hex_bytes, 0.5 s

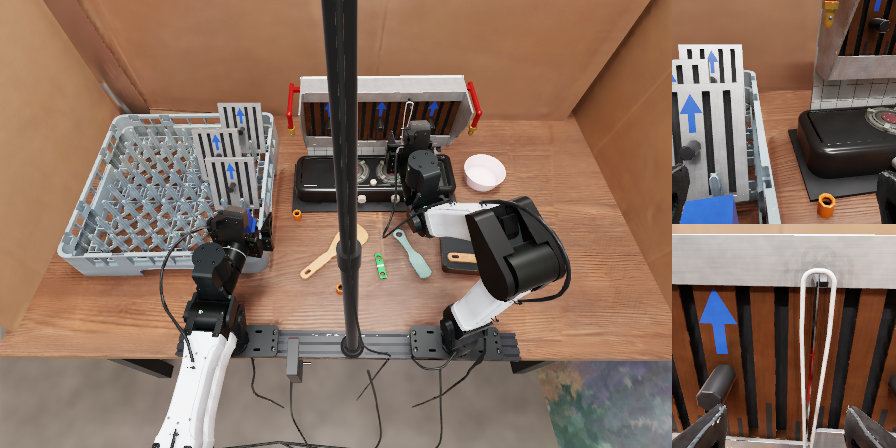R 157 634 632, -6 2 100, 100 -1 6, 52. L -198 685 441, 19 8 98, 98 -2 -19, 88. Camera 880, 0 86 52, 100 1 0

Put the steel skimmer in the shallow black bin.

7C682591C7DC7DE7DC67A800800800800800800000
